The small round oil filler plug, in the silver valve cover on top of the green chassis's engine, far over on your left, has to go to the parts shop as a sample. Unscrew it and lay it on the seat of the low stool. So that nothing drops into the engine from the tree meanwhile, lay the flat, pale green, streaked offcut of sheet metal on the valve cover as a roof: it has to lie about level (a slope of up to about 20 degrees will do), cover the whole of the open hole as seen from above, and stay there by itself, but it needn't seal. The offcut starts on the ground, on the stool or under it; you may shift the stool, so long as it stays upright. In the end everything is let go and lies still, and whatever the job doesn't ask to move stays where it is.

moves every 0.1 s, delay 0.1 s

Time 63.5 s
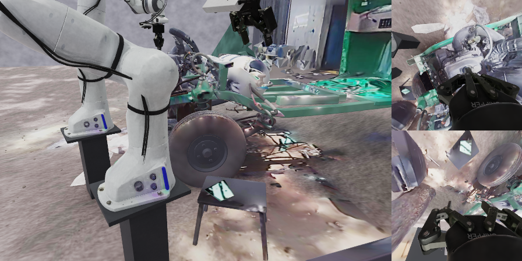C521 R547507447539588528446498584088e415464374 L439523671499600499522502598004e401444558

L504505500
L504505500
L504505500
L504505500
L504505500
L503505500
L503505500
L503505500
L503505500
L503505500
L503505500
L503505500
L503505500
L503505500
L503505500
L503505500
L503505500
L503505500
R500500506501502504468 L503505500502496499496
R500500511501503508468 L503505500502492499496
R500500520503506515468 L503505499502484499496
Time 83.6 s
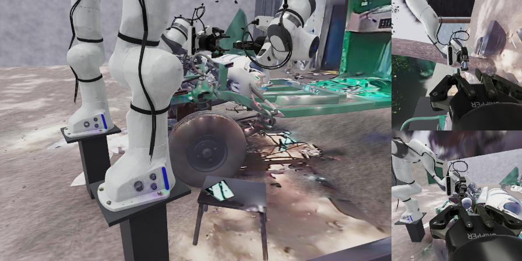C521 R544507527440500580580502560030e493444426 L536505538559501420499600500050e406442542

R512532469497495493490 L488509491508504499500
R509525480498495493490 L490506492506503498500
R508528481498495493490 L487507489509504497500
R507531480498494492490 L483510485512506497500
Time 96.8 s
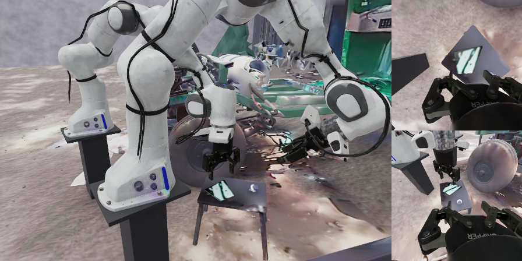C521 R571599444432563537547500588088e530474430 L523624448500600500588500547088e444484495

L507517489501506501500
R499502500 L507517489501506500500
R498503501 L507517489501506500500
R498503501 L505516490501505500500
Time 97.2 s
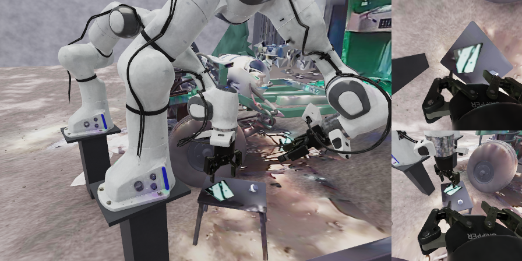C521 R572597444432563536547501588088e530473429 L524626446500600500589500545088e445487495

R498502501 L504514492501505500500
R499502501 L503512494501504500500
R499502501 L503510495501504500500
R499502500 L502509495501504500500
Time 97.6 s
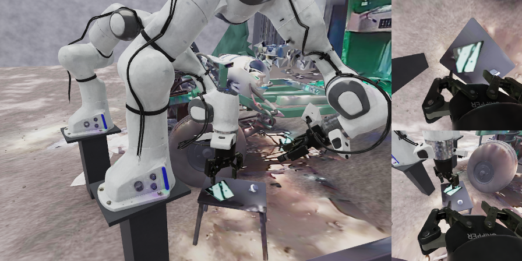C521 R571597444431563536547501588088e530473429 L525627445500600500590500544088e446489494

R499502500 L502509495501504500500
R500502499 L502509496500503500500
R501502499 L502507498
R501502500 L502504500
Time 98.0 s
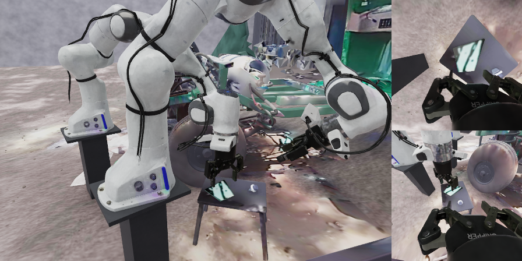C521 R571597444431563536547501588088e530473429 L525630444500600500591500541088e446491493

R501502500 L502501501
R501502500 L501498501
R501502500 L500498500
R501502500 L499498500
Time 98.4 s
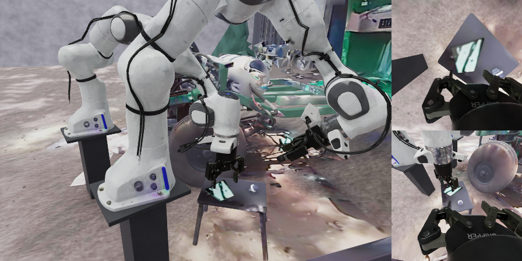C521 R571597444431563536547501588088e530473429 L526630444500600501591500541088e446492493

R501502500 L498498500
R501502500 L498498500
R501501500 L498498500
L498498500
L498498500
L498498500
L500508500
L501517500
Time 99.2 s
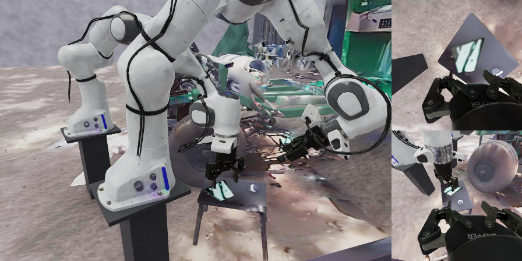C521 R571598444431563536547501588088e530473429 L526630444500600500591500541088e446492493

L502524500500499500500
L504530499
L506530498
L507529496
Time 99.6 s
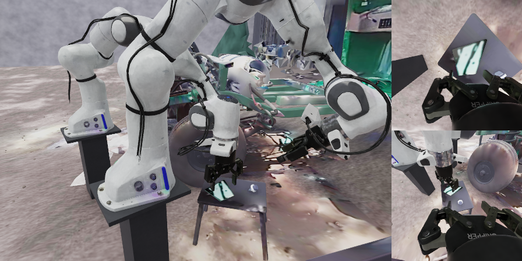C521 R571598444431563536547501588088e530473429 L525634445499600501591501541088e447494493

L508526495
L507523495
L507519495
L507516496
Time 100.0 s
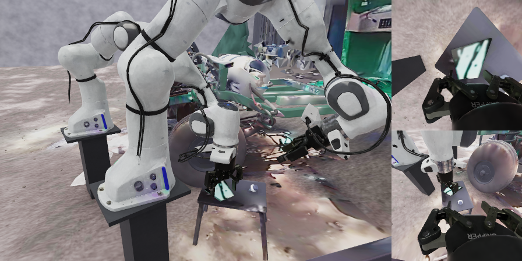C521 R571598444431563536547501588088e530473429 L525640445499600501591501541088e448499492

L507514496
L506513496
L506511496
L506509496
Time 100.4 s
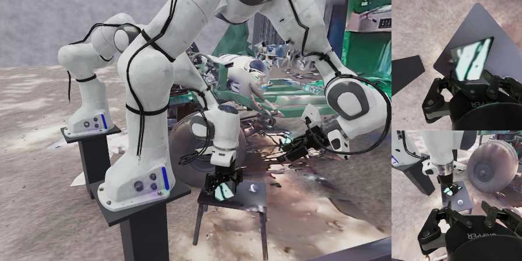C521 R571598444431563536547501588088e530473429 L525642445499600501591501541088e448501492

L505508497
L505507497
L505507497500500499460
L504506497500500499460
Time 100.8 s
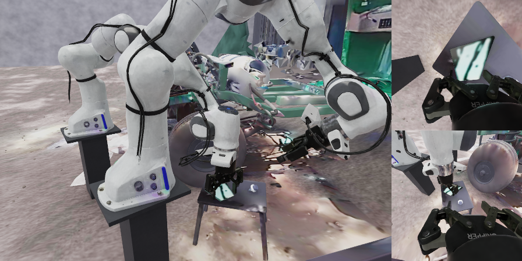C521 R571598444431563536547501588088e530473429 L526643445499600501591500541088e449502492

L503506498500500500460
L497507499500500501460e501505500
L497506499500500501460
L497506500500500501460
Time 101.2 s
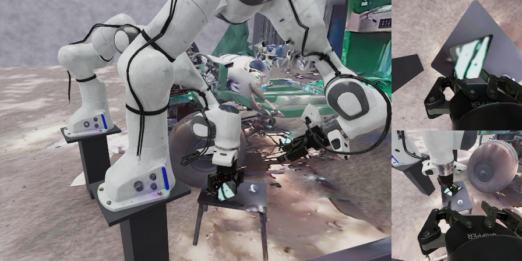C521 R571598444431563536547501588088e530473429 L527642444500600501591500542077e448501492

L497501500
L497495500
L497489500
L497483500
L497471500
L497460500
L495452501
L491449503
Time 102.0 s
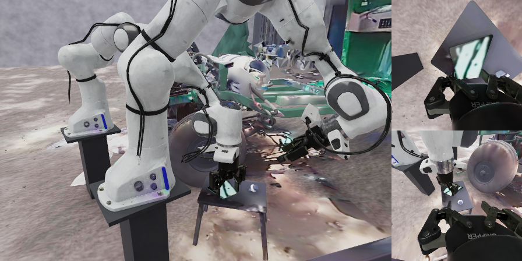C521 R571598444431563536547501588088e530473429 L529637443501600500591499542077e448499492

L488460505
L485473506
L485485506
L486491506
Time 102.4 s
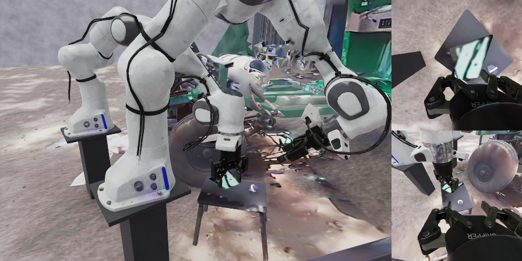C521 R571598444431563536547501588088e530473429 L530628443502600500591499542077e446493493

L487493505
L489492504
L491491503
L493491502
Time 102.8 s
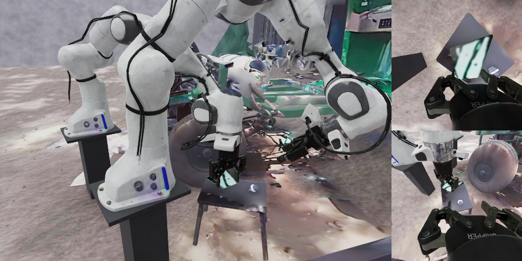C521 R571598444431563536547501588088e530473429 L527628444500600501591500542077e446491493

L495493501
L498497501
hold
L501503500
